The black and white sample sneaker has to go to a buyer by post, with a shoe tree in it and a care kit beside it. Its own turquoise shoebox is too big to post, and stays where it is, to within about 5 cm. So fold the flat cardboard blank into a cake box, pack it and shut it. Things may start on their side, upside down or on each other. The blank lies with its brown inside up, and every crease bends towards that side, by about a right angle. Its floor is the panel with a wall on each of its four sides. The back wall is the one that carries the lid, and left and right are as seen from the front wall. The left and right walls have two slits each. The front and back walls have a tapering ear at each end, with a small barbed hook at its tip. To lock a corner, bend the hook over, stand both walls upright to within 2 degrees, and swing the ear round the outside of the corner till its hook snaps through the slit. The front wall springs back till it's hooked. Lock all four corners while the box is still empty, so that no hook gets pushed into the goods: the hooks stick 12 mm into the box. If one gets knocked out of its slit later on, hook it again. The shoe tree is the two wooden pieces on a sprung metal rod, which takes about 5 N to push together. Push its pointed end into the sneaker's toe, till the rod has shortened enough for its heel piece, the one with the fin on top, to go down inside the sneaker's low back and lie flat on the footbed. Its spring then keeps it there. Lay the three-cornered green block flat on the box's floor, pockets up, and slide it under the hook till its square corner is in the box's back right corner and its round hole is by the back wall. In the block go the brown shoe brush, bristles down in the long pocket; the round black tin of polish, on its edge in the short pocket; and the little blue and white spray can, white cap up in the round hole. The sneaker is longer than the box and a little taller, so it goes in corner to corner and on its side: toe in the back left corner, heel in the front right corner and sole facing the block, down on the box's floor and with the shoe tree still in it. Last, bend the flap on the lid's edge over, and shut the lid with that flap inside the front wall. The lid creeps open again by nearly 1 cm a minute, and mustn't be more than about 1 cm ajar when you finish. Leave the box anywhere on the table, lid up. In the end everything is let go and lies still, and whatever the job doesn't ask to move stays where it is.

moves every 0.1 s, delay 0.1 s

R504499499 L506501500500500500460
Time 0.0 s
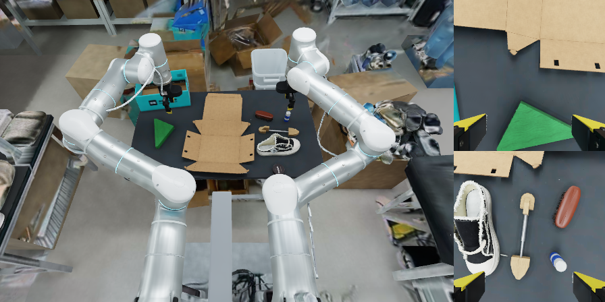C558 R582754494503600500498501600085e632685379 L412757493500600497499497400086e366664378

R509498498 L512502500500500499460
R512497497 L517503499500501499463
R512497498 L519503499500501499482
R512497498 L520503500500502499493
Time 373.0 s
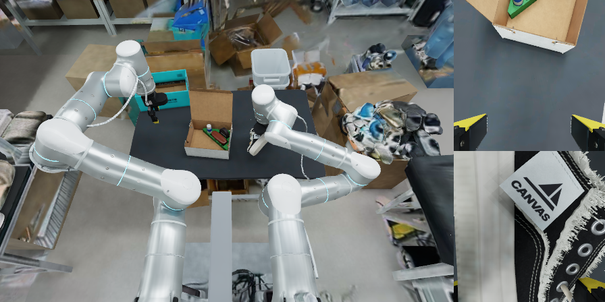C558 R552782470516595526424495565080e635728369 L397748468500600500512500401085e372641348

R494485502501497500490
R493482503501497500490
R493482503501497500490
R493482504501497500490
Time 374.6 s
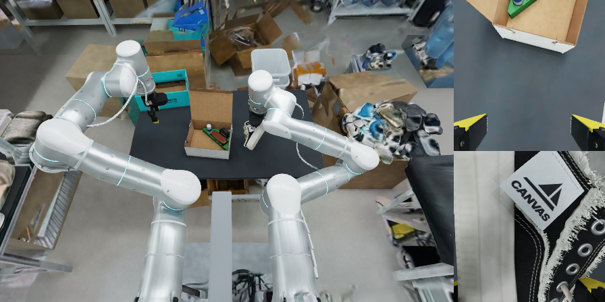C558 R540763470511596527414495551080e632720379 L397748468500600500512500401085e372641348

R490486502500497500490
R489486502500497501490
R489485503501496501490
R490485503501496500490e497491507
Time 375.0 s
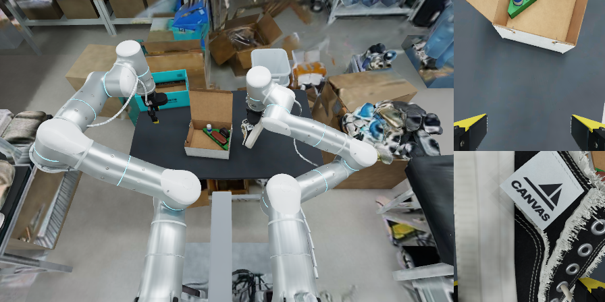C558 R537760470509596526412495547080e631719383 L397748468500600500512500401085e372641348

R489486502501497500490e497489509
R489485502501497500490
R490487502501497501490
R489488503501496501490
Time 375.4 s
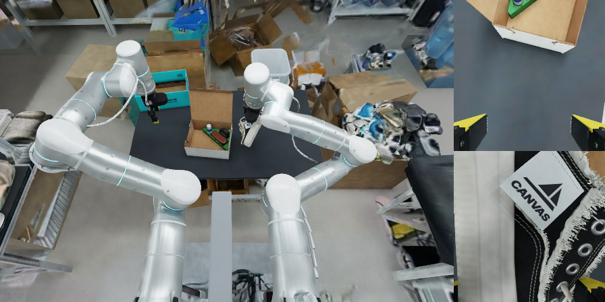C558 R532755470507596527410495543080e629716386 L397748468500600500512500401085e372641348

R488490502500495501490
R486489502501494500490
R487489502501494500490
R486489501501494501490
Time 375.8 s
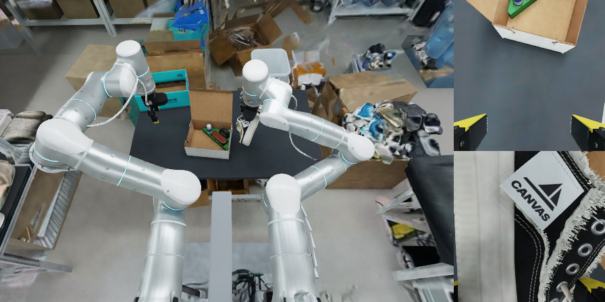C558 R528751470505596527407494536080e628715389 L397748468500600500512500401085e372641348

R487490502500495501490
R486491502500494501490
R485492502501493501490
R485492501501493501490
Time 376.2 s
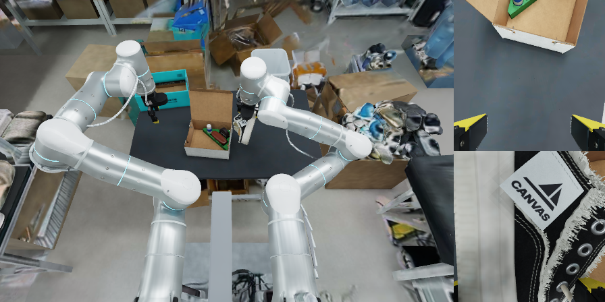C558 R522749471501596527404494527080e626715392 L397748468500600500512500401085e372641348

R484493501501493501490
R484492502501493501490
R489494501501495501490
R488495501501495501490
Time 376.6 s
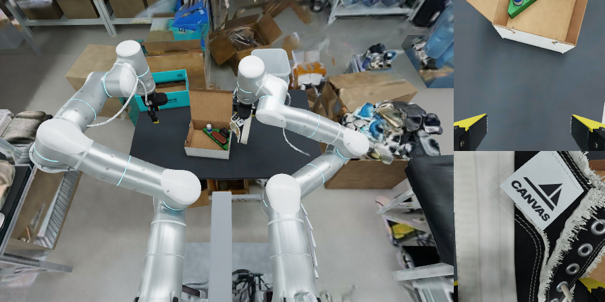C558 R517747471498596527402493517080e624715395 L397748468500600500512500401085e372641348

R486496501501494501490
R483496501501494501490
R484497501501494501490
R484497501501493501490
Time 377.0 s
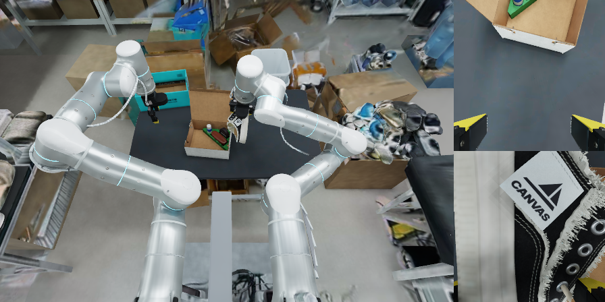C558 R512746471495596528401492509080e622716397 L397748468500600500512500401085e372641348

R487498501501494500490
R487499501501495500490
R485499501501494501490
R484500501501493501490
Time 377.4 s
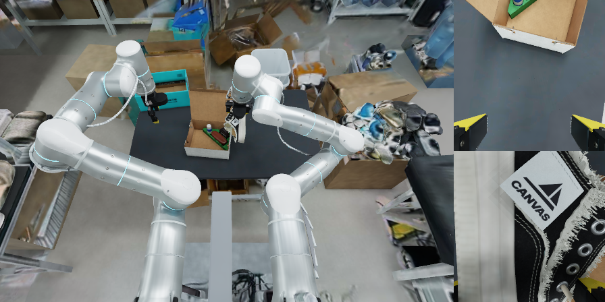C558 R507745471492596528400492501080e620716399 L397748468500600500512500401085e372641348

R485500501501494500490
R484500501501494500490
R485500501501494501490
R486501501501494501490
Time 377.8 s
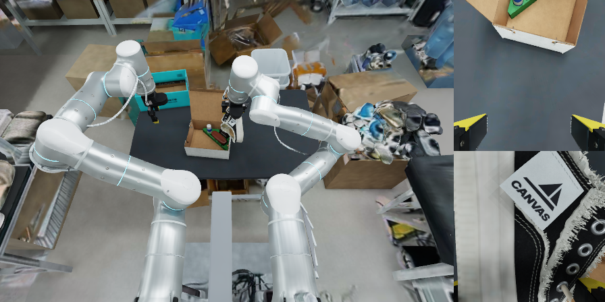C558 R500745471488595528401491491080e618717401 L397748468500600500512500401085e372641348

R486501501501494500490e497497504
R484501500501493500490e496497505
R485502500501493500490
R485502501501493501490
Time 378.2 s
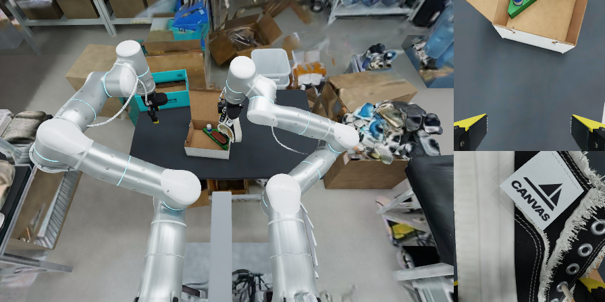C558 R495746471485595528402491481080e617716403 L397748468500600500512500401085e372641348

R489501501501495501490
R489501501501495501490
R487502501502493500490
R485503500502493500490
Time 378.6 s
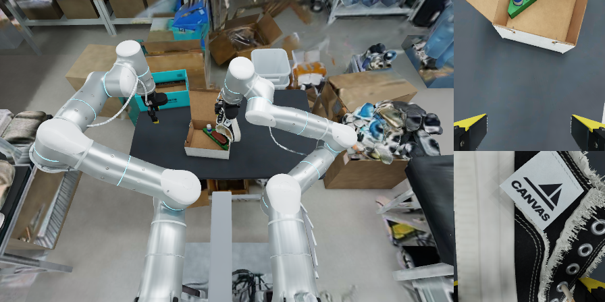C558 R490746471482594528405490472080e615718404 L397748468500600500512500401085e372641348

R484504499502493501490
R485503499502493501490
R486505499501494500490
R485506499501495500490
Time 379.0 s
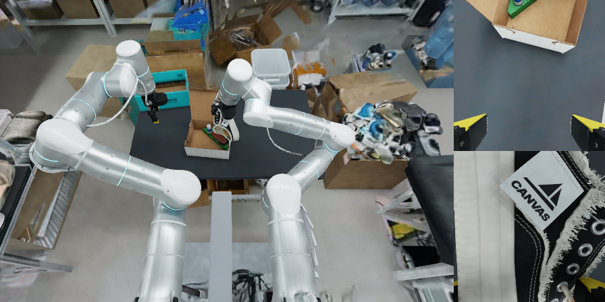C558 R485747472479593529407490464080e614718405 L397748468500600500512500401085e372641348

R484506499501495500490
R485506500501496500490
R485505500501496501490
R485505500501495501490
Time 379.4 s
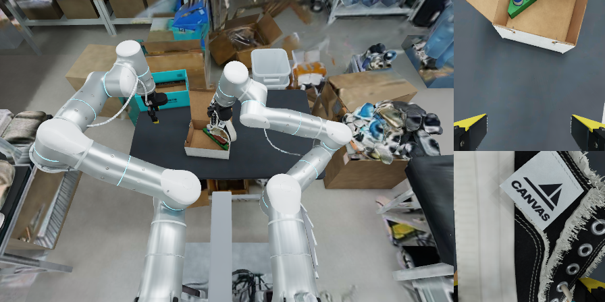C558 R479750471477593529410490457080e612719407 L397748468500600500512500401085e372641348

R486506500502496500490
R488505500501497500490
R488507499501496500490
R487508500502495500490
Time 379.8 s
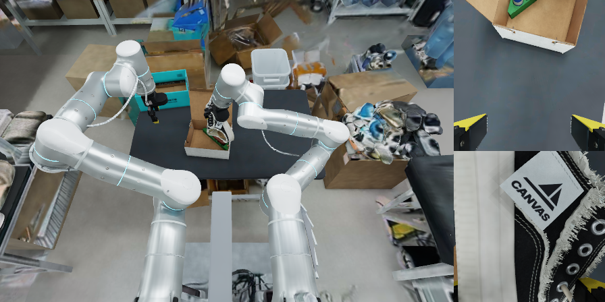C558 R474752471474592529413491452080e610719409 L397748468500600500512500401085e372641348

R488510500501495500490
R487511498501495500490
R487509500502495501490
R487510499501495500490
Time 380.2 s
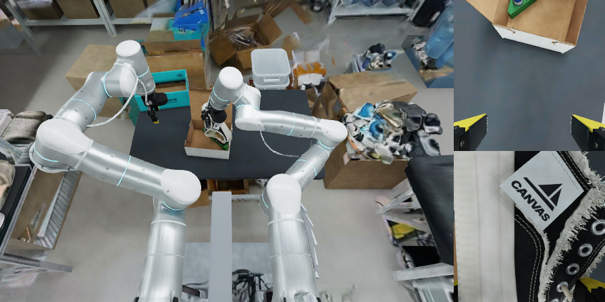C558 R469755472472592529416491446080e609720410 L397748468500600500512500401085e372641348

R489511498501496500490
R489508500501496500490
R490508499501496500490
R490507500502497501490
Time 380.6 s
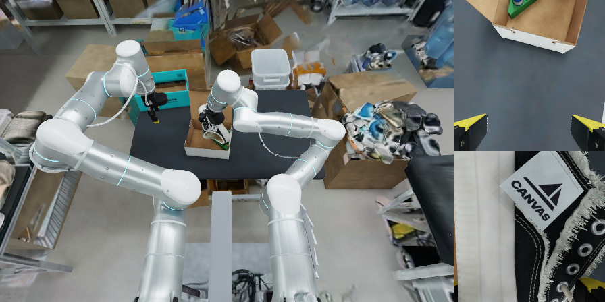C558 R465759472470591529420492440080e608720411 L397748468500600500512500401085e372641348

R492507499501497500490
R493507498501497500490
R492505499501497500490
R493505499501497500490
